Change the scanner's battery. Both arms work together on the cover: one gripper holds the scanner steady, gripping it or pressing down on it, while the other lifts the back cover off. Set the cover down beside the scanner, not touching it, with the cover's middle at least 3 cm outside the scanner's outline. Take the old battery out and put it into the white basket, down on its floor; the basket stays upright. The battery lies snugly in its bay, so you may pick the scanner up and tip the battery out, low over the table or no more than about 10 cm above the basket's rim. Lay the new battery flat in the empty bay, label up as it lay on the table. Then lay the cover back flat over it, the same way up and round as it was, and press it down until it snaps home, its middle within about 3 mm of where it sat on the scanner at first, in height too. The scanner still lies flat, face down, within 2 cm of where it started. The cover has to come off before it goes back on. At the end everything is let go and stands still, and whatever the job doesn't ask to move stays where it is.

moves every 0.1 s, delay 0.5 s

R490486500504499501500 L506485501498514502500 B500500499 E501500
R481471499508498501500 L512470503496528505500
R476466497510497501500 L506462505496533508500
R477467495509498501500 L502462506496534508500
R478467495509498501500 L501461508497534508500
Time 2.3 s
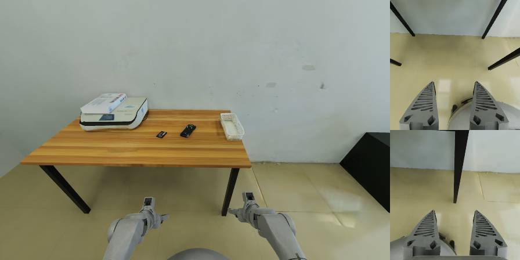C536 R564712346502585552600497501119e553607226 L447715338500588548600498504119e437606225 E500536

R478467496509498501500 L499460510497533509500
R478467496510498501500 L502459510497533508500
R477466496510498501500 L501457513497533508500
R478466495509497501500 L502456515498533507500
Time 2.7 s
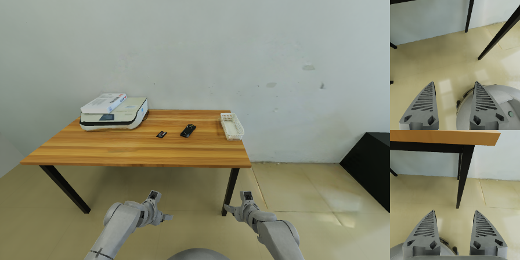C536 R557700347499579561600498504119e552605217 L455704338513591540594502466119e422602233 E500536

R478466496509497501500 L503453520499533507500
R479466497510498501500 L504453521500533507500
R478466496510498501500 L507452523500533506500
R476468496509498501500 L510454523499533505500
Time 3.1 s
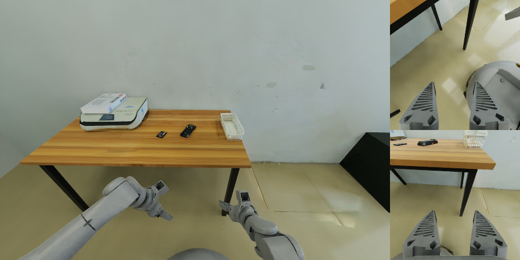C536 R547686347495570571600500507119e551601206 L460691337521595525566505425119e402587254 E500536

R475468497509498501500 L511456524499533506500
R473470497509498501500 L515459525500534505500e517460542
R471472497508498501500 L520462525501534504500e520459540
R469475497507498501500 L521460531504534503500
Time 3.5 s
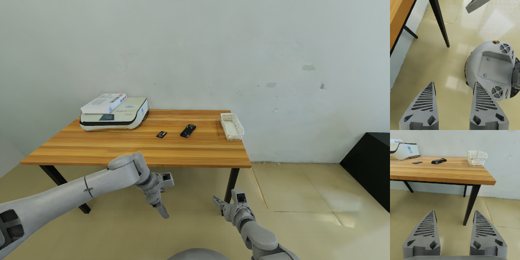C536 R538672346491559580599500511119e550597197 L464677338521597508523503403119e396567275 E500536

R468476498507498500500 L523464529505535503500
R467478498507499500500 L524468528505535502500
R466480498507499501500 L525468531505534502500
R465480498506498501500 L525470530505534503500e538463526
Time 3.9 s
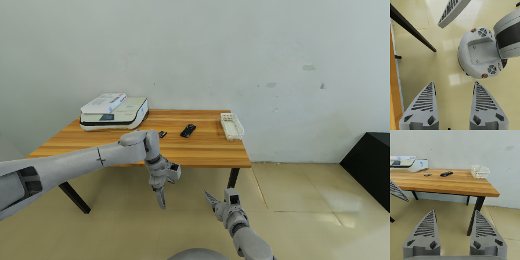C536 R526659345487549586599501514119e550593190 L469663343514599495474498403119e401553291 E500536

R465480499506498501500 L526471529504535503500
R466478500507499501500 L529470530505535502500
R465477501508499501500 L526474526504535503500
R479485502505499501500 L515484516502521502500e532481509
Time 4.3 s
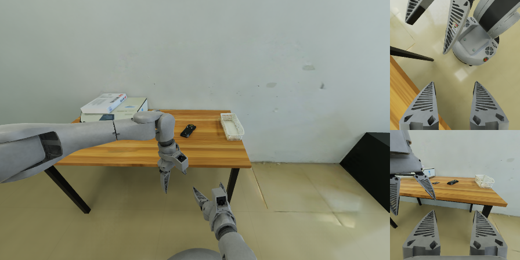C536 R512649345485540591599500517119e548591188 L477652352507600494432500427119e411539304 E500536

R494494503 L505493506501507501500e514487503
R500497502 L503495503
R501497502 L502498500
R501497502 L502499499
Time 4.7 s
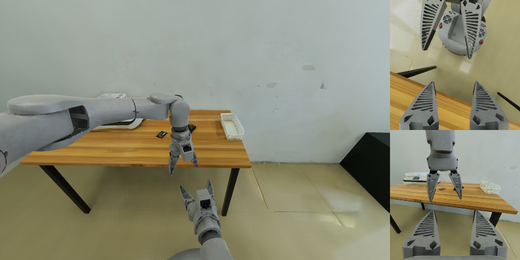C536 R498642343482532593598500519119e546590187 L487642363501600498405500468119e425528312 E500536

R500497502 L502499499
R500497502
hold
hold
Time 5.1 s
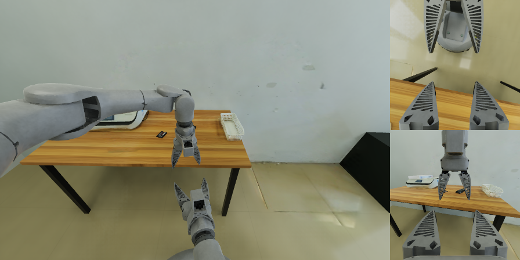C536 R494640343481529594598500520119e545590188 L489639366499600499402499479119e432524314 E500536

hold
B503504497
B506508494
B509512492
B512515491
B513517490
B514517490
B514518490
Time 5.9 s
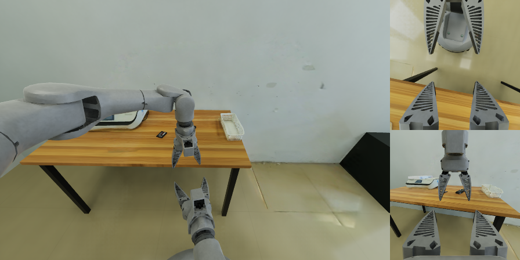C536 R494639344481529594598500520119e545590188 L490639366499600499402499480119e432524315 E500536

B514518490
B514518490
B514518490
B514518490
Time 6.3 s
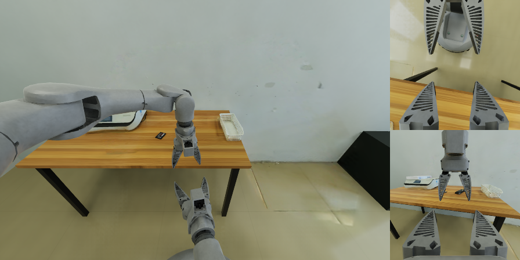C536 R491640346481529594598500520119e542591190 L487640368499600499402499480119e429525316 E500536

B514518490
B514518490
B514518490
B514518490
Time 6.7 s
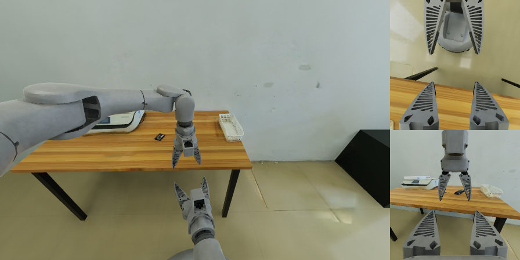C536 R495640347483529594598500518119e544591190 L491640369499600499402499481119e433525318 E500536

B514518490
B514518490
B514518490
B514518490
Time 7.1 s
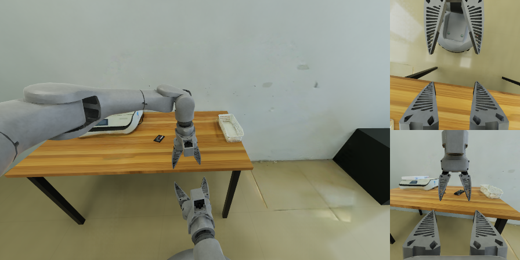C535 R496643352481529594598500519119e546594196 L491643374499600499402499480119e434528323 E500536

B514518490
B514518490
B514518490
B514518490
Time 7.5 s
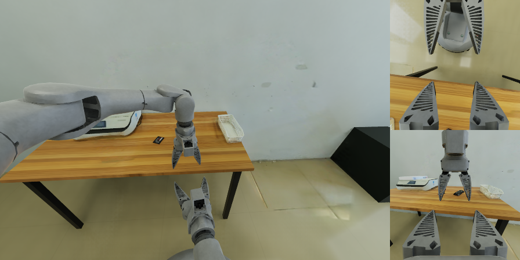C536 R491639350481529594598500520119e543590195 L487639372499600499402499479119e430524320 E500536

B514518490
B514518490
B514518490
B514518490
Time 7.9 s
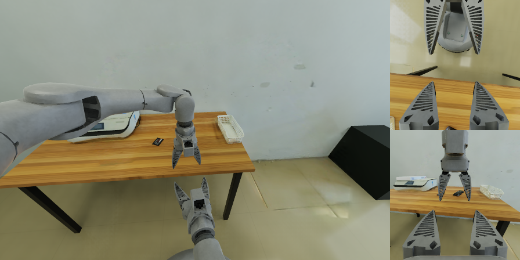C536 R494640347482529594598500519119e544591191 L490640369499600499402499480119e432525317 E500536

B514518490
B514518490
B514518490
B514518490
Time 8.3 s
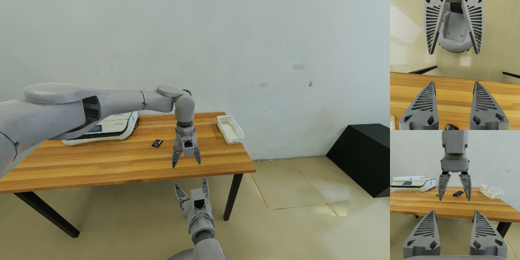C535 R496641351482529594598500519119e545592195 L491641373499600499402499480119e433526322 E500536

B514518490
B514518490
B513518490
B513518490
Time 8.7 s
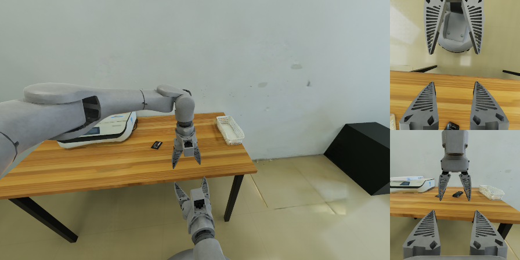C536 R496640346480529594598500521119e548591190 L491640368499600499402499479119e434525315 E500536

B513518490
B514518490
B514518490
B514518490
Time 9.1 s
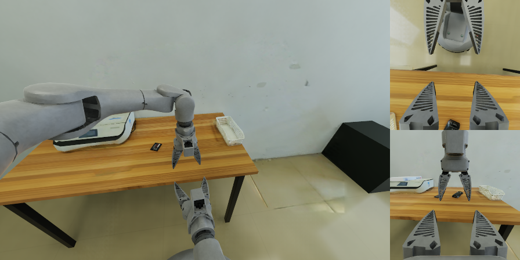C535 R497638348480529594598500521119e549589193 L493638370499600499402499479119e435523318 E500536

B514518490
B514518490
B514518490
B513518490
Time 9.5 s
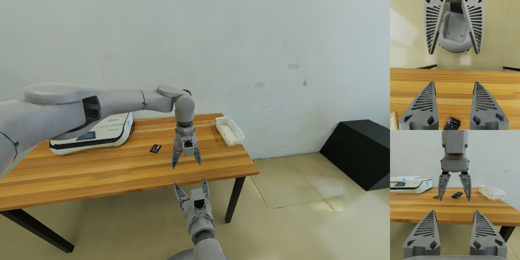C536 R495636348480529594598500521119e548587193 L490636370499600499402499478119e433521317 E500536

B513519490
B513519490
B514518490
B514518490
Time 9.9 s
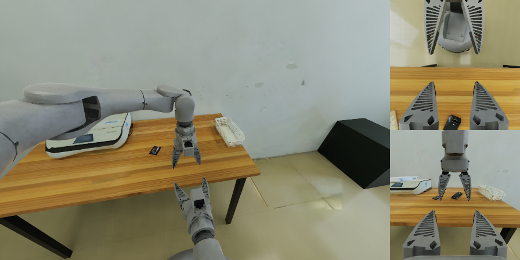C535 R494635350481529594598500520119e544586194 L489635372499600499402499480119e432520320 E500536

B514518490
B514518490
B513518490
B513518490
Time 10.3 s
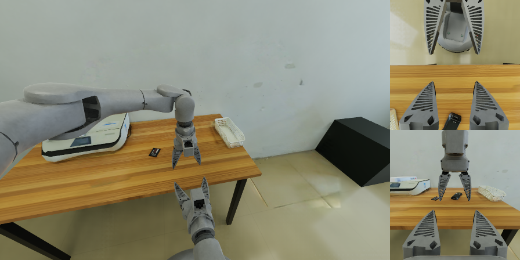C536 R493640346482529594598500518119e542591190 L489640369499600499402499481119e430525318 E500536

B513518490
B513518490
B514518490
B514519490
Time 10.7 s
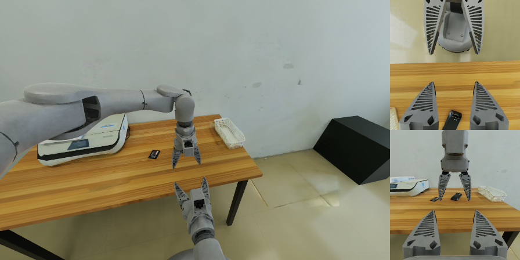C535 R493637347482529594598500519119e543588191 L489637369499600499402499480119e431522317 E500536

B514519490
B514519490
B513518490
B513518490
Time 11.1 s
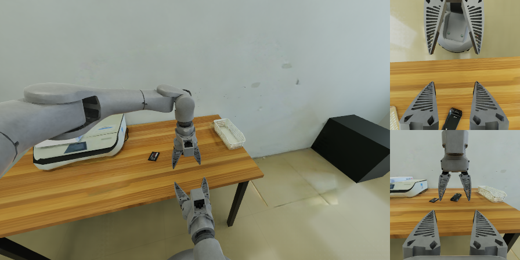C535 R495639348481529594598500520119e546590192 L491639370499600499402499479119e433524318 E500536

B513518490
B513518490
B514518490
B514518490
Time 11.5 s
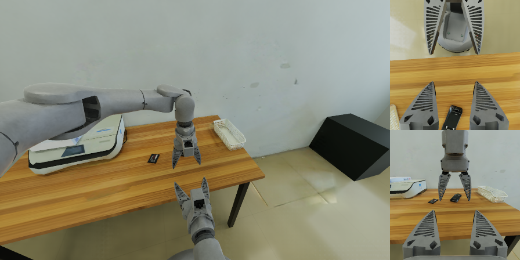C535 R494638348482529594598500519119e544589192 L489638370499600499402499480119e431523319 E500536

B514518490
B513518490
B513518490
B513518490
